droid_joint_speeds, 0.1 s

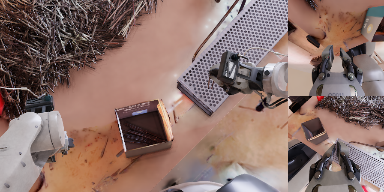R joints -133 42 69 -119 -4 -2 -38, 367 -269 219, 60 59 -54, 70 -71 0, 2. L joints 12 -52 9 -95 -6 36 -68, 402 164 198, 0 0 -100, -31 -95 0, 20. Camera 149 62 1383, 22 -13 -97, -50 -86 0

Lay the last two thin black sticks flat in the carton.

[0.05, 0.25, 0.35, -0.27, 0.45, 0.15, 0.44, 1.00, 0.00, 0.00, 0.00, 0.00, 0.00, 0.00, 0.00, 0.84]
